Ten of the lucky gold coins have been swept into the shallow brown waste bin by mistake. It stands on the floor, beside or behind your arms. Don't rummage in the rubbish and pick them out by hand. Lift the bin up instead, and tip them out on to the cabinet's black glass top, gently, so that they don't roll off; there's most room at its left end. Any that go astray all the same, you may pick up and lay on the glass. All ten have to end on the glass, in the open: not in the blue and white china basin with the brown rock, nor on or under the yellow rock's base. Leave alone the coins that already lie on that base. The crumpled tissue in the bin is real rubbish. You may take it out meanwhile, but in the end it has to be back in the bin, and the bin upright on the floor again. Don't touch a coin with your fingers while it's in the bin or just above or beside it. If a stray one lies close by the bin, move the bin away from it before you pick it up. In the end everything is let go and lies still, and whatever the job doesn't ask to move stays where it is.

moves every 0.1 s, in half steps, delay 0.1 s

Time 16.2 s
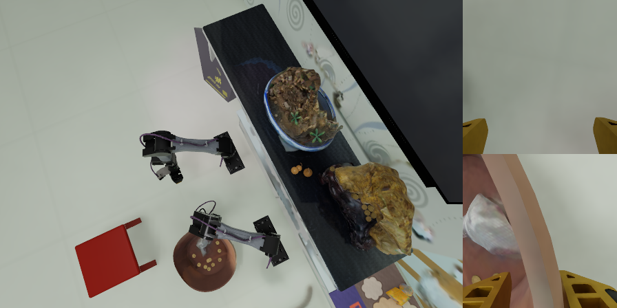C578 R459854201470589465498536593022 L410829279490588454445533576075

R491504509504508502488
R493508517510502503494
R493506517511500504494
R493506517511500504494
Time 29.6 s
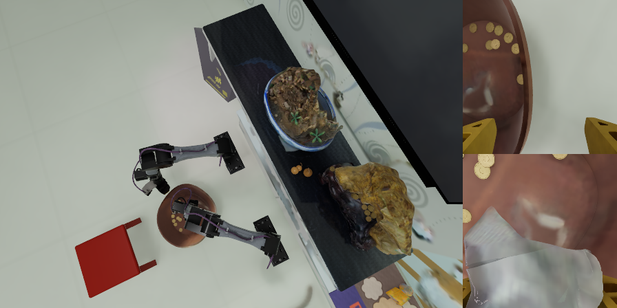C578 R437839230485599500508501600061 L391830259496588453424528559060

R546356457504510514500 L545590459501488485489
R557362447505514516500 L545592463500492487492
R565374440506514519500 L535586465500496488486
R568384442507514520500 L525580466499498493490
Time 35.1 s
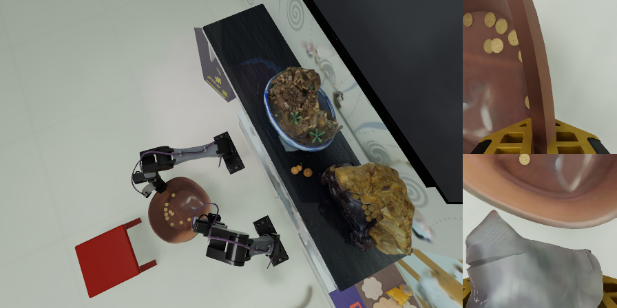C578 R468801213475597505519500598061 L391831260500588453431534564004

L393392649514546517497
L380370669516552520497
L389362686520554522497
L406366693521554520497
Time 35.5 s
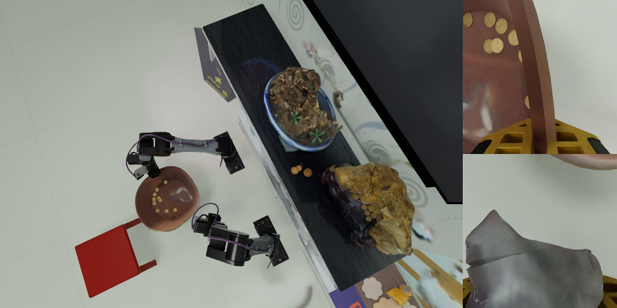C578 R469801213475597505519500598061 L379821284486590458449530580004

L437372698521554516497
L460378699521554512497
L482378700522554510497
L492374703524556511497
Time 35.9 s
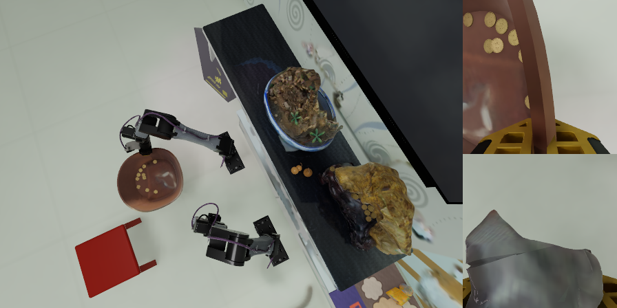C578 R469801213475597505519500598061 L371804319469591472478522595004

L507366704526556512497
L515362706526556514497
L532360704529556514497
L546360703529556514497
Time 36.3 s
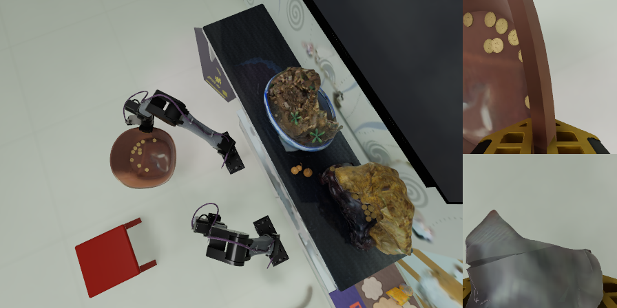C578 R469801213475597505519500598061 L376791346463592486504517598004

L565360697530558512497
L577360693531558510497
L594358683532558508497
L605356678535560508497
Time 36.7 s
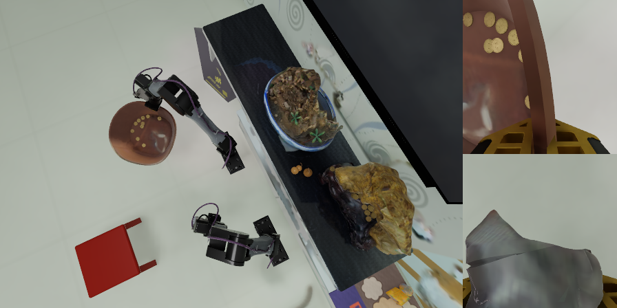C578 R469801213475597505519500598061 L389776375460591504533511594004

L621354666535560508497
L634352660536560506497
L647352649537562504497
L656350640539562503497
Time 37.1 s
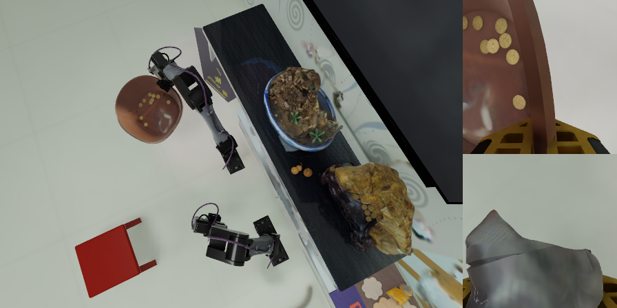C578 R469801213475597505519500598061 L411762398463590521560506579004

L668350622539564503497
L677350610540564501497
L685350594541566500497
L693348585542566498497
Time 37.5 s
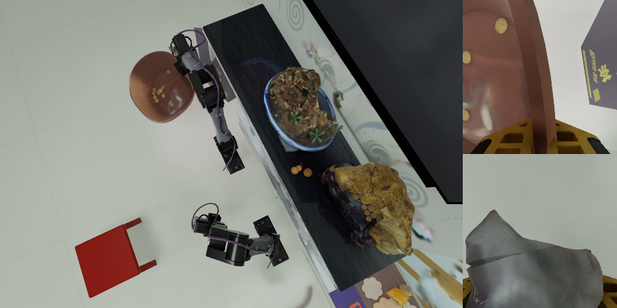C578 R469801213475597505519500598061 L439747413472588538582501557004

L699348565543568496497
L707346551542568493497
L709346530544570490497
L711346515545572488497
